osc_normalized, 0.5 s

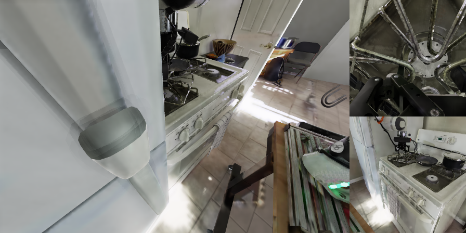R 651 98 60, 0 0 -100, -60 80 0, 69. Camera 373 435 276, 40 -60 -70, -82 -57 2

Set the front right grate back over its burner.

[-0.091, -0.346, 0.386, 0.004, -0.002, -0.107, 0.36]
